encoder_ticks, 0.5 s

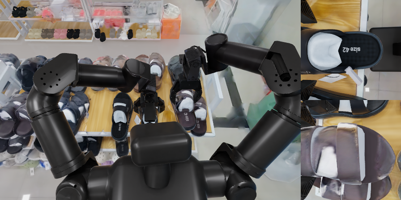R joints 34 -149 -33 -97 145 57 -69, 345 -160 149, -27 -1 -96, 1 -100 0, 90. L joints 51 159 57 -111 19 -14 -63, 346 10 58, 1 1 -100, 1 100 1, 103. Camera -40 19 845, 51 -2 -86, -4 -100 0
2430,349,1672,946,3703,2698,1260,90,2627,3859,2698,782,2260,1893,1330,103

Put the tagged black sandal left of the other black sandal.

2430,349,1672,946,3703,2698,1260,60,2636,3857,2697,778,2248,1892,1335,81
